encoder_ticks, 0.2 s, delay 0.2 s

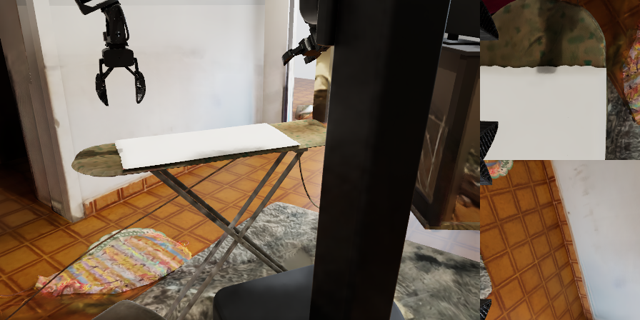R joints -10 -11 3 -103 -11 53 4, 589 -237 199, 80 12 -59, 13 -99 -2, 105. L joints -48 82 -69 -91 107 64 23, 298 489 161, -1 1 -100, 1 -100 -1, 80. Camera -864 594 430, 86 -35 -37, -38 -93 0
1937,1918,2077,873,1920,2651,2088,105,1497,2979,1268,1010,3270,2776,2310,80

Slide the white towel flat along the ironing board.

1937,1918,2077,873,1920,2651,2088,105,1469,2994,1290,953,3393,2801,2432,80
